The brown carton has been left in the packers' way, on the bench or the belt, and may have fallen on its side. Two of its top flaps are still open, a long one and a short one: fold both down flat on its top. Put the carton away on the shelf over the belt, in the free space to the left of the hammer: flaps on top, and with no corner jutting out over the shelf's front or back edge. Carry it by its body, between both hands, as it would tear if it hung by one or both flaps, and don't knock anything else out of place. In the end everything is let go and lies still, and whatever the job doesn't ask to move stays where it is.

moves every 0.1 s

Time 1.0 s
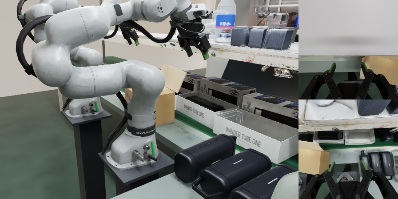C518 R554540500543586527552501415091e424532440 L480543666541588524554498416091e362497573

R499501501500501501494 L498501499499499500494
R499501501500502502494 L496502498498498501494
R497503503501506505481 L491505495494495501478
R495505504502509508485 L486508492491492502484
R491508507502512513464 L479512488487489503460
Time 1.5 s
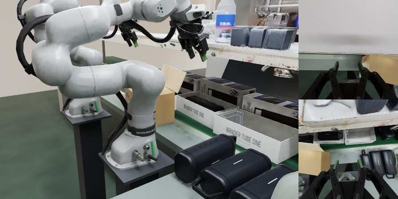C518 R553541501541587527548504412070e424531441 L477545665538590522558495419071e362497572

R489509508502515516475 L475513484484486503469
R489509507502517518460e500464528 L472513482481485503460
R489507506502519520462e501460532 L470513480480484503460
R490506506502520520460 L471512480480483503460
R490505507502520521468 L472512480480483503461
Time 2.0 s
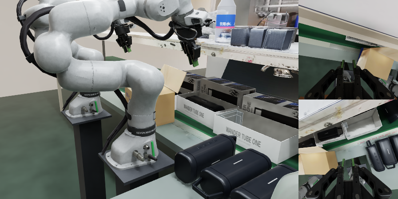C518 R549546505529593524527516405022e424524447 L466552660529595508572483433028e364498569

R491506509503520521473 L475513480479483503468
R491506510503519521484 L476514480479484503478
R492506511503519522494 L478515480478484503488
R493506512504519522500 L480517481478484504500
R494506512504519522500 L483518482478484504500
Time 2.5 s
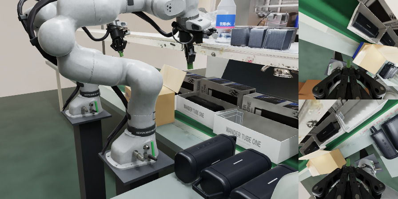C518 R546551508514596525503525403000e427514452 L458558655525597491584474451000e367497567

R495507513505518521500 L485519484478485504500
R496508514505518521500 L489519485477485504500
R497508515506518521500 L491519486476486504500
R499509515507517522500 L494519487476486505500
R501510516508517522500 L495519488476486505500
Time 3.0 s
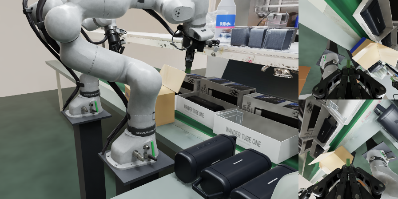C518 R544557514496594533473531409000e432503458 L452568650522592469592470477000e373490571

R503510516510517521500 L497519489475487505500
R506511517511517521500 L499518490475487505500
R509513520512517520500 L501518492475488504500
R513515522513516519500 L502517494475488504500
R516518524514516518500 L504516495474489504500
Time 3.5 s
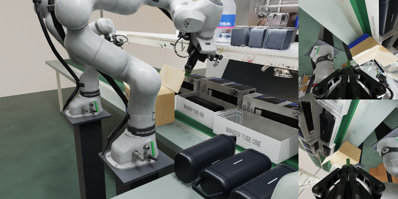C518 R545562521482586548450534421000e441493462 L451577646524581447596471499000e381481583

R518520525514516518500e541466512 L505515497474489504500
R519521527515516517500e544467511 L507515498474489504500
R520521529516515517500 L509515499473490503500
R521520532517515515500 L511516499473491502500
R522519535518514513500 L513517499474492501500
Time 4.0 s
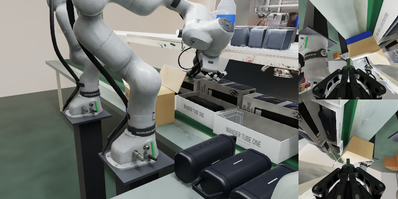C518 R551569532478570568429537440000e454483464 L452585643531563429595478522000e393474601

R517514526513510508500 L511511502481496500500
R515512525512508506500 L511510503483497500500
R515509524511508504500 L511507503485498499500
R514508524511508503500 L511506502486498498500
R511508519508506503500 L509504503489499497500
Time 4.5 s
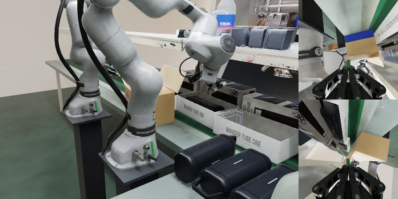C518 R556573541481557580420539454000e466477464 L455591641535548420594485532000e406472617

R510507516507505502500 L509503503491499497500
R509506514507505502500 L509501503492499497500
R509505513506505501500 L509500503493499497500
R508505511505504501500 L508499503493499497500
R507504511505504501500 L507499503494500497500
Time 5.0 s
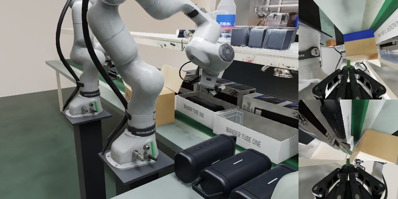C518 R558575546484551585417540460000e472475465 L456594641538541417593487536000e412473625

R506503508504503501500 L506498503496500498500
R506503507504503500500e511496507 L507498503496500498500
R507504508504503500500e511496507 L508497503496500497500
R506503507503503500500 L507496503496500497500
R505503505 L506496503497501497500
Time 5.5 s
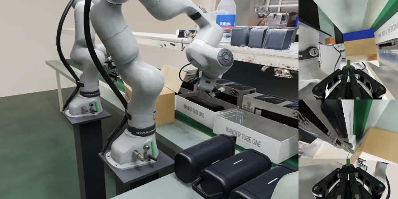C518 R559575548486547587416540464000e475475466 L457595641538537416592489537000e415474628

R504502503 L505496503498501497500
R504501502 L506495503499501497500
R504501502 L506494503499501497500
R504501502 L505495503
R503501501 L503497502
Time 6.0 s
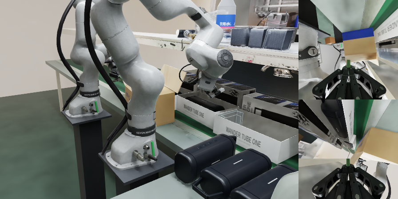C518 R560576549486546588415541465000e475474466 L458594641538535415592488537000e417475630

R502501501
hold
hold
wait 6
R499499503 L502500497
R498499506502499499500 L504501494498499500500
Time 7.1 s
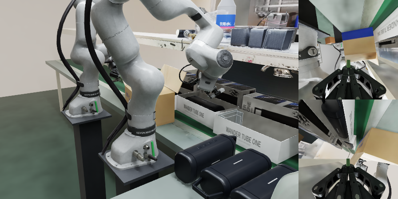C518 R560576549487546588415541466000e476474467 L458594642539535414592487537000e418475631

R493498515503499498500 L510503487495499499500
R489499522505498498500 L516505480493500499500
R479499530506496497500 L522506471490500499500
R472499535507493495500 L526507465488501499500
R466498531506490494500 L526501463487501500500
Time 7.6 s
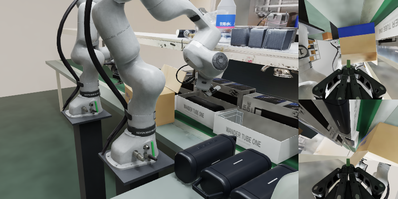C518 R556574559485540590419547466000e477474467 L466594635541525412591490539000e422476633

R462496525505487493500 L524496464488500501500
R461494515502485493500 L519486468491499504500
R460491507500484492500 L516478472494498507500
R460490499495483492500 L513471475499497512500
R460488493490483491500 L511466476504496515500
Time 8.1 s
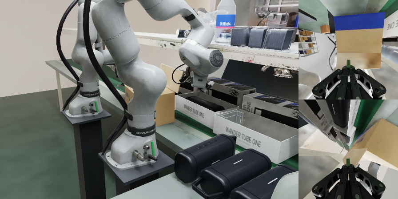C518 R545574564474543586432555452000e475475466 L472589625540517410591499541000e422476630

R462489490484485491500 L511467476510495517500
R464490489481488491500 L509472475515495519500
R467492488478491491500 L507479475518495520500
R471496487476493491500 L504485475521495521500
R474500486475494492500 L501492478523495522500
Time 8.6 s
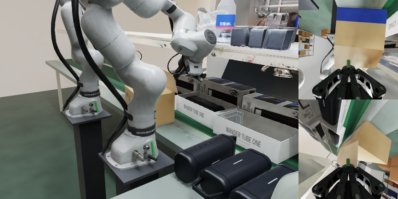C518 R533573561467566568447547429000e462479462 L478579619538537415589512545000e400472608

R476504486474495492500 L499497481524495522500
R477507486473497493500e468516500 L498501485525495522500
R476510486473497493500e472514504 L498504488525495521500
R476513485473499494500 L498506490525495521500
R477516484473500494500 L498508492526494521500
